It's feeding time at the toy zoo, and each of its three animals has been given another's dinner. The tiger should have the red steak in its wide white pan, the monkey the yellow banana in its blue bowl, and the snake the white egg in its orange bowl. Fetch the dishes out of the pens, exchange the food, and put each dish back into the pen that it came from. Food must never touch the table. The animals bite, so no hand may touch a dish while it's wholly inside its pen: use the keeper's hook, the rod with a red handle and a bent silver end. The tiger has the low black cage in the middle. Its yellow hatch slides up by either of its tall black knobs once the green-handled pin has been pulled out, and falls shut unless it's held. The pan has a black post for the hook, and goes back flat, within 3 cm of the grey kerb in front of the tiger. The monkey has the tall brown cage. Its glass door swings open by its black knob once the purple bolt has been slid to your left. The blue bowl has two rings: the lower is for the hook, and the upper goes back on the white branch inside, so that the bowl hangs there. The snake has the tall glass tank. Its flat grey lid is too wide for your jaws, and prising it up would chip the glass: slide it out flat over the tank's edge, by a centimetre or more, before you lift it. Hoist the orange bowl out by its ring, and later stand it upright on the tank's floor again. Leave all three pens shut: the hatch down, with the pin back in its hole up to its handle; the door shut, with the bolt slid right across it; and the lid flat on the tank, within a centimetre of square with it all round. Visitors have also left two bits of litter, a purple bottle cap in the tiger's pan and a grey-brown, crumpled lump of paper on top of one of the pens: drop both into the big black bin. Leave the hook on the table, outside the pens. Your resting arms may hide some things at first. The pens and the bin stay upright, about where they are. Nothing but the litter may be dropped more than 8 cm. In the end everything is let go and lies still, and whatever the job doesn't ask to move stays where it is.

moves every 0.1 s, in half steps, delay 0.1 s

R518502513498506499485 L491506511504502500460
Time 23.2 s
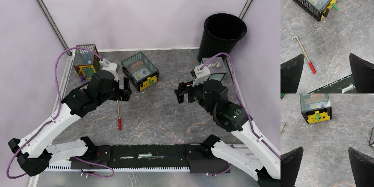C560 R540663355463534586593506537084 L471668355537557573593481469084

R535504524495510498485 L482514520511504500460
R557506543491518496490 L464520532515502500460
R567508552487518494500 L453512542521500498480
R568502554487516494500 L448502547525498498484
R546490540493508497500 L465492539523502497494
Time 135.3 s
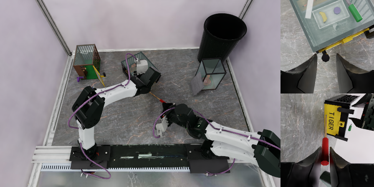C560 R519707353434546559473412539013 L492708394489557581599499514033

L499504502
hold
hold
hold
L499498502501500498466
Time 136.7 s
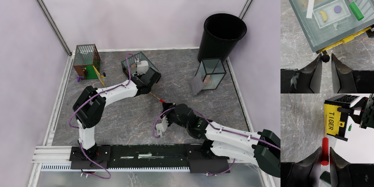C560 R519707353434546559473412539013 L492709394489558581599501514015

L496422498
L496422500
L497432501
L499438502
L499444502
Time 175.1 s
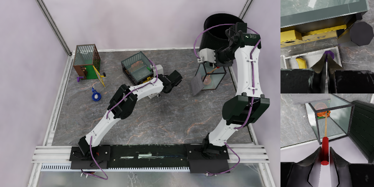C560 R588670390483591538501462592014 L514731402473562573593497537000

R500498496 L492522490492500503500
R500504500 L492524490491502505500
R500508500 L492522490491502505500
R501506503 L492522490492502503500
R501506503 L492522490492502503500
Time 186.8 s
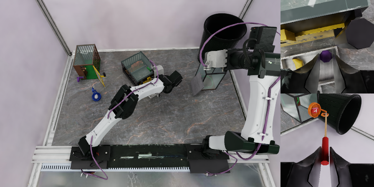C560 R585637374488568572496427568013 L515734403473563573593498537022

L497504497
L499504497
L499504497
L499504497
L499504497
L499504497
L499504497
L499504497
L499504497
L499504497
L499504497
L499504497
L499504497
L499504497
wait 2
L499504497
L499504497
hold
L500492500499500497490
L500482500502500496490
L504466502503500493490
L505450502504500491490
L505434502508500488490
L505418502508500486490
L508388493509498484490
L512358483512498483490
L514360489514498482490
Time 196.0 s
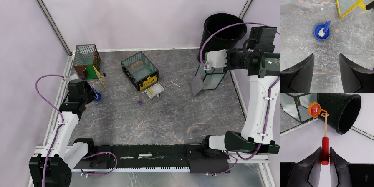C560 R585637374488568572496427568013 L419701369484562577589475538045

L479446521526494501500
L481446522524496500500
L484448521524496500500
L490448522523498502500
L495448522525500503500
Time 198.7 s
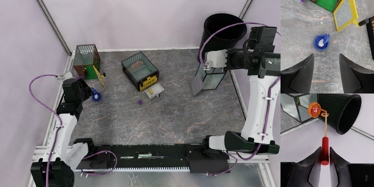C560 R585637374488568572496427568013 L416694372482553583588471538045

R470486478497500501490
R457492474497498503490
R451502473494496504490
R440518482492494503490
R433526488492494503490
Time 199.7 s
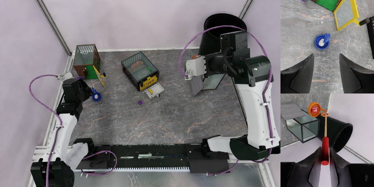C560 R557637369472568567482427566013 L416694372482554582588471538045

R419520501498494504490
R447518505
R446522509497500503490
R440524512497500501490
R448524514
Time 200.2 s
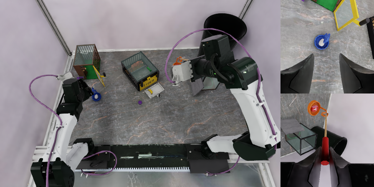C560 R544638367465567565478427564013 L416694372482554582588471538045

R432522509497496501490
R431518508497496501490
R446514509
R434508505500494504490
R433494507504496506490
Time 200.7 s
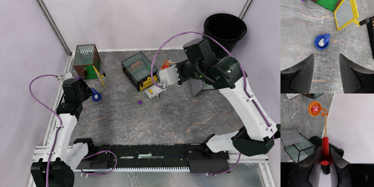C560 R530642366460569560472428564013 L416694372482554582588471538045

R447488507506498507490
R432486505505494509490
R430486506505494509490
R445486506505498509490
R431492502503494508490
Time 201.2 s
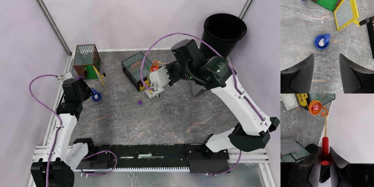C560 R520641365454567558469427560013 L416694372482554582588471538045

R429500503504494506490
R441498504502496505490
R429502503502494505490
R426500504502494505490
R414502501503488508490
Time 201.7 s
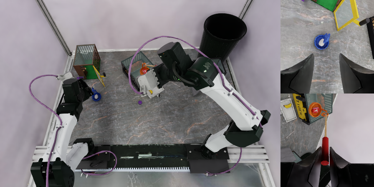C560 R508642364449567554465426558013 L416694372482554582588471538045

R405508497501482507490
R410512499501482507490
R411510502501480507490
R412508500504480506490
R414506501506480507490
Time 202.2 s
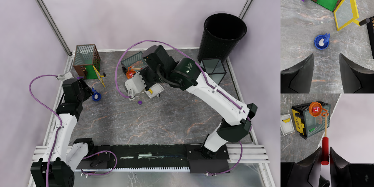C560 R491646363442567547460426554013 L416694372482554582588471538045

R423528501503482503490
R429548501498484499490
R448546503498488499490
R451554507499490497490
R450552508499490497490
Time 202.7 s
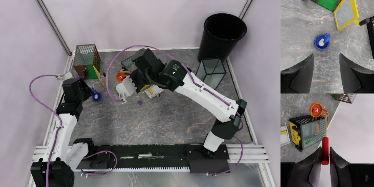C560 R482650363438566542456426551013 L416694372482554582588471538045

R452552509502492501490
R454556510501494503490
R468564508503496503490
R475560506502498505490
R481558503504498506490
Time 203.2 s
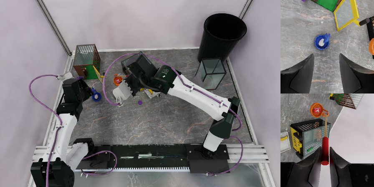C560 R476663365438568539453428551014 L416694372482554582588471538045

R489548500505498509490
R492538499507498510490
R493528497506498511490
R492512499506498511490
R493510497507498510490
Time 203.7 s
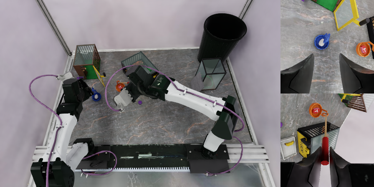C560 R476676365439569539452429551013 L416694372482554582588471538045

R495508496505498509490
R498510495504500506490
R498508495504500506490
R498506495505500504490
R499506493
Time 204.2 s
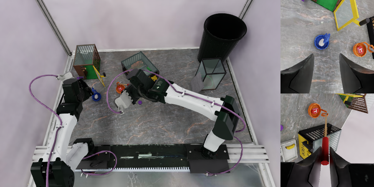C560 R476680365437568539453427550013 L416694372482554582588471538045

R501506494
R501504494503498503490
R502502495
R502498495
R502494495
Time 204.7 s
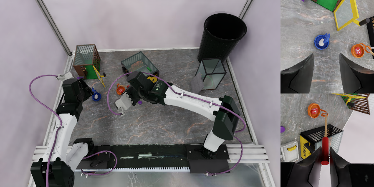C560 R475683365437568539453428550013 L416694372482554582588471538045

R502492495
R502490495
R504490495
R504490495
R502492495
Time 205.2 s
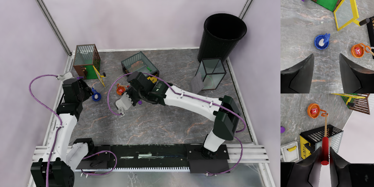C560 R476683365437567539453427550013 L416694372482554582588471538045

R499494497
hold
R498504499
R500506500
R500506500
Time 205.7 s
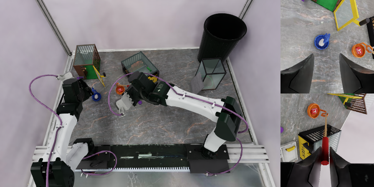C560 R476681364436566540454426549013 L416694372482554582588471538045

R500506500
hold
hold
hold
hold
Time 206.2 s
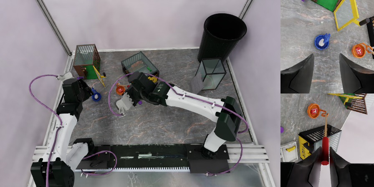C560 R476682364436566539454426549013 L416694372482554582588471538045

hold
hold
hold
hold
hold
hold
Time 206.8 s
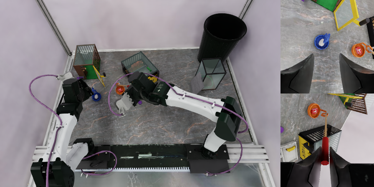C560 R476682364436566539454426549013 L416694372482554582588471538045

hold
hold
hold
hold
hold
hold
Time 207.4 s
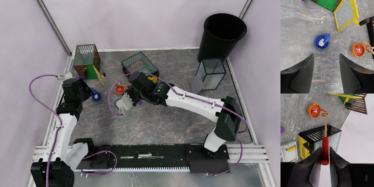C560 R476682364436566539454426549013 L416694372482554582588471538045

hold
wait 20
R500504500499500497490
R498512499
R497522501496500494490
R496530500494500493490
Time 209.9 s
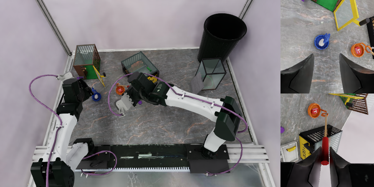C560 R476683364436567539453427549013 L416694372482554583588471538045

R497532503495500491490
R497528501496500494490
R497518501
R497512501497500497490
R500504500
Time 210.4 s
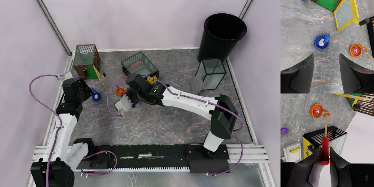C560 R475688365439570538451429551014 L416694372482554583588471538045

R501496498500500500490
R500494496
R499494493500500500490
R495496487500498500490
R490496483500496500490
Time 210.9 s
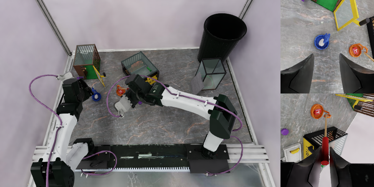C560 R474689365439570537450430551014 L416694372482554583588471538045

R489496480
R491494481500496500490
R494496484
R497496488498498499490
R495496487498498499490
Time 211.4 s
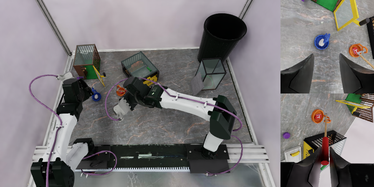C560 R472689361438570535448430549014 L416694372482554583588471538045

R495496487
R495494487500498500490
R496494489
R501494494
R501494498
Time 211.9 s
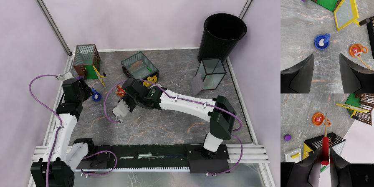C560 R470689359437570534447430548014 L416694372482554583588471538045

R503494499
R504494500
R504494500
R504496500
R503494499
R504496500
R503496499
R504496502
R502496501
R502494501
R502494501
R500494500
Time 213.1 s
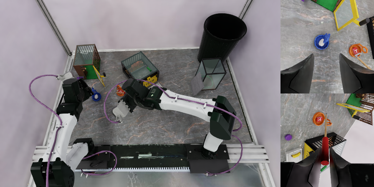C560 R471689359438571534447430548014 L416694372482554583588471538045

R499492502
R499492502
R499492502
R497492501
R499492502
R499492502
R499492502
R499494502
R500496500
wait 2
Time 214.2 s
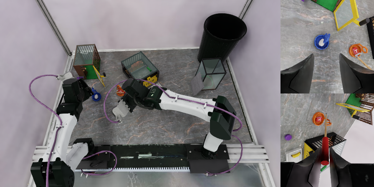C560 R471689359438570534447430548014 L416694372482554583588471538045

hold
hold
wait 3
R503486499501498503490
R508472497502498505490
R514448493506500511490
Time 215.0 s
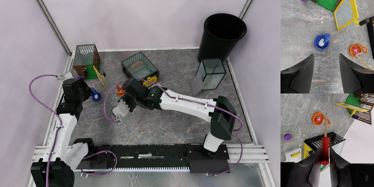C560 R471687359437570534448429548014 L416694372482554583588471538045

R521430487507500514490
R545438492505506509490 L514506504498498499500
R570460501500514500490 L525510507496496500500
R576488506495518491490 L533514510496494500500
R589504511493522486490 L550520516492488503500
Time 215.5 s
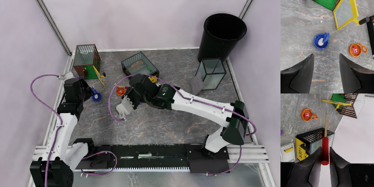C560 R476672357431561539456422545013 L418696372483555582588472538045

R595512512489524484490 L556520521492480503500
R602510508489524484490 L565520527491474505500
R579516505490518487490 L539512520494474504500
R575506503492516488490 L530512516496470505500
R572500506493516490490 L535514514494468504500
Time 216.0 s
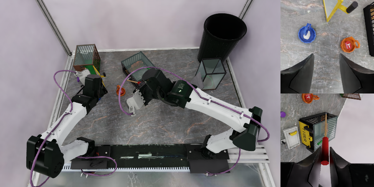C560 R492665358437562546461423551014 L433701377479561577587477543045

R579490509493518490490 L551522518490468507500
R566488510496516494490 L545522512490474507500
R569480507496516494490 L539524506490472507500
R572476506496516494490 L535522505491472509500
R584474507496520494490 L550524511489472510500
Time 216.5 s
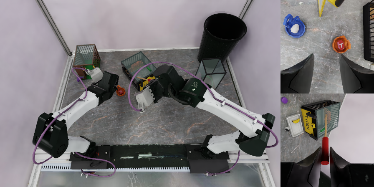C560 R503661359442564550464424555013 L443705381471565571583480552045

R571480508496518494490 L543524506489476510500
R573482504494516493490 L540528503488476512500
R574484502493514492490 L539526500488474512500
R582486504491514491490 L552528506487474514500
R585482501493512492490 L544528500487476514500
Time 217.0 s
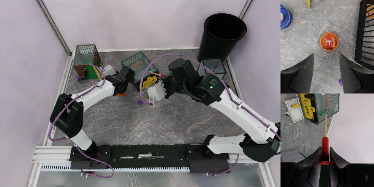C560 R520653360449564557472425559013 L459710387463569562577485562045

R585478496493510492490 L526524492488478517500
R577482495493506490490 L507514485490482517500
R576484497492506490490 L492504483494486517500
R575486499490508489490 L486500483497492516500
R574488500490508489490 L479500479497494516500
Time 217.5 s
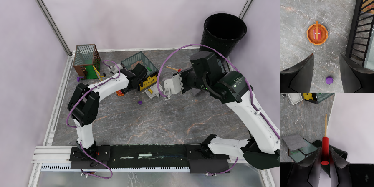C560 R537645360456564563478425562013 L466714389458572555572488569045

R566488503489508491490 L479498484497496516500
R556496507489506491490 L481496485498496514500
R542500508488504492490 L482496486500498515500
R531508514488502492490 L485498489499498513500
R520514513488500492490 L491498491500500511500
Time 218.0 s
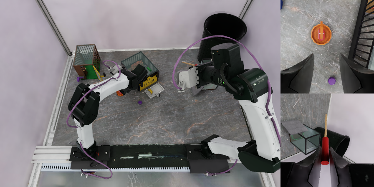C560 R551638360463565567484425564014 L464714387455571555571491570045

R513516515490498493490 L491500496499500506500
R509514515492498494490 L496500498
R507512519491498496490
R505512522493500497490
R505514524493500497490
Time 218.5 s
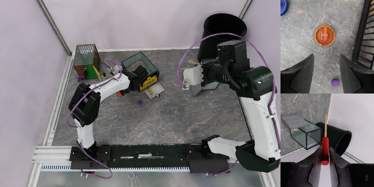C560 R555637361466566568486426565014 L463714386452569554571494570045

R505516524493500497490
R503514523493498497490
R499514522493496497490
R494516517493496497490
R492518514493494497490
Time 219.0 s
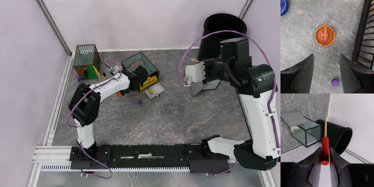C560 R557637363468566568487426566014 L463714386452569554571494570045

R492518514493494497490
R490518513493494497490
R492516512493496497490
R494512508
R499504502
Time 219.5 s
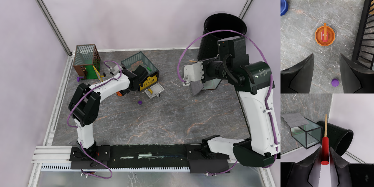C560 R556639364468568566485428567014 L463714387452569554571494570045

hold
hold
R501496498
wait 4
L493520506498502499500
L487538514497504501500
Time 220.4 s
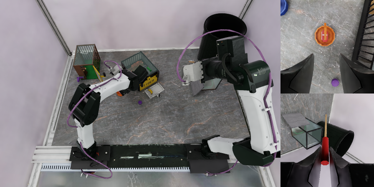C560 R556639365468569565484428568014 L463714387453569555571494570045

L480556524498506499500
L477568527496508498500
L477556527496506498500
L477548531498504499483
L479538532498502499483
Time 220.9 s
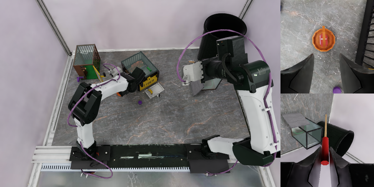C560 R556639364468569565484428568014 L461721390455570556574493567042

L476536529500500500488
L471536524
L474534519
L477528518
L477526516497498501500
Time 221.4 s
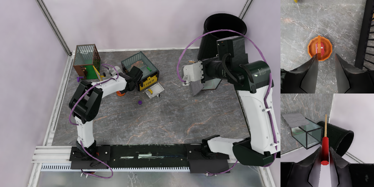C560 R556639364468568565484428568014 L459724395456569558574491567029

L476526514
L478528505495496502500
L479530497494496504500
L480528495494498504500
L482524496494498504500
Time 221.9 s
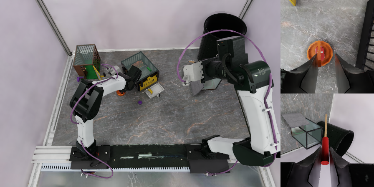C560 R556639364468568565484428568014 L458726396455569557574492567029

L482520496494498504500
L484518497494498504500
L484518497495498502500
L484516497495498502500
L484514497
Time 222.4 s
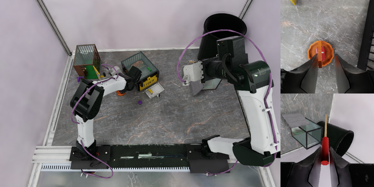C560 R556639364468568565484428568014 L458727396455569557573493568029

L488512497
L495508496
L501504498
hold
hold
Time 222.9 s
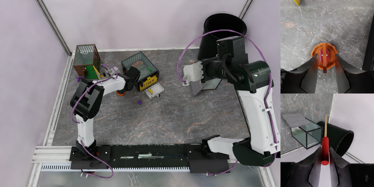C560 R556639364468568565485428568014 L456729396454570555573495568029

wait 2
L498502499
L496506498499498502500
L495514498497498503500
L495518498
L495516498497498503500
L495512498497498503500
